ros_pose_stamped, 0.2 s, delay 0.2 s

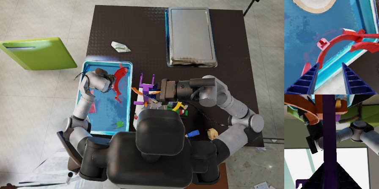R 291 26 470, 9 88 -47, -100 10 -1, 22. L 464 248 153, 37 -9 -93, 80 -47 36, 46. Camera -47 22 1341, 35 2 -94, 4 -100 -1
right_pose: {position: {x: 0.2912, y: 0.0262, z: 0.4703}, orientation: {x: -0.579, y: 0.634, z: 0.341, w: 0.383}}
right_gripper: {position: 0.0219}
left_pose: {position: {x: 0.4635, y: 0.2481, z: 0.1535}, orientation: {x: 0.846, y: 0.497, z: 0.137, w: 0.135}}
left_gripper: {position: 0.0464}

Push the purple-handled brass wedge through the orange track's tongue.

right_pose: {position: {x: 0.2556, y: -0.0048, z: 0.4370}, orientation: {x: -0.559, y: 0.645, z: 0.355, w: 0.382}}
right_gripper: {position: 0.0000}
left_pose: {position: {x: 0.4728, y: 0.2575, z: 0.1366}, orientation: {x: 0.773, y: 0.618, z: 0.062, w: 0.129}}
left_gripper: {position: 0.0473}
